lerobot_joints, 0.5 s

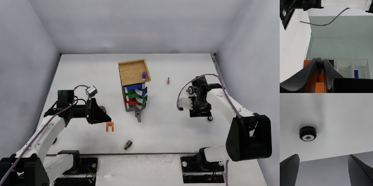R joints 5 84 54 -54 12 -82, 257 -355 80, 12 -20 -97, 99 -6 13, 57. L joints -1 63 34 -25 84 -32, 160 133 213, 5 -100 -8, -7 -9 99, 9. Camera -109 9 852, 53 -2 -85, -2 -100 1
{"right_j1.pos": 4.6, "right_j2.pos": 83.7, "right_j3.pos": 53.5, "right_j4.pos": -53.9, "right_j5.pos": 12.0, "right_j6.pos": -81.9, "right_grip.pos": 62, "left_j1.pos": -1.3, "left_j2.pos": 63.2, "left_j3.pos": 34.4, "left_j4.pos": -25.4, "left_j5.pos": 83.7, "left_j6.pos": -32.0, "left_grip.pos": 10}

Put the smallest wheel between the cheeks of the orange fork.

{"right_j1.pos": 0.7, "right_j2.pos": 85.9, "right_j3.pos": 51.2, "right_j4.pos": -55.6, "right_j5.pos": 14.3, "right_j6.pos": -90.5, "right_grip.pos": 62, "left_j1.pos": -1.3, "left_j2.pos": 63.2, "left_j3.pos": 34.4, "left_j4.pos": -25.4, "left_j5.pos": 83.7, "left_j6.pos": -32.0, "left_grip.pos": 0}
